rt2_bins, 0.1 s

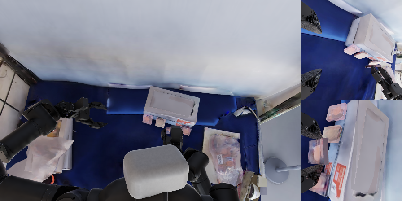R 362 -101 99, 70 1 -72, 2 -100 0, 56. L 396 248 175, 12 -73 -68, -99 -16 0, 77. Camera 66 7 1240, 38 1 -93, 5 -100 1

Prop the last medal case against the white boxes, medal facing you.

0 129 128 126 128 130 126 216 128 130 128 129 129 130 41
